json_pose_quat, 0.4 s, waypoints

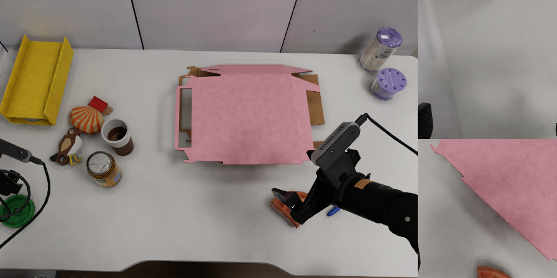R 225 -163 215, 49 51 -71, 72 -69 0, 96. L 285 489 81, 50 28 -82, -29 -84 -47, 85. Camera 10 5 863, 40 -1 -91, 0 -100 1
{"right": {"position": [0.225, -0.163, 0.215], "rotation": [0.151, -0.850, -0.362, -0.352], "gripper": 0.096}, "left": {"position": [0.285, 0.489, 0.081], "rotation": [0.201, -0.932, 0.205, -0.223], "gripper": 0.085}}

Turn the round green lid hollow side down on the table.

{"right": {"position": [0.225, -0.162, 0.215]}, "left": {"position": [0.240, 0.490, 0.084], "rotation": [0.182, -0.953, 0.212, -0.117], "gripper": 0.086}}
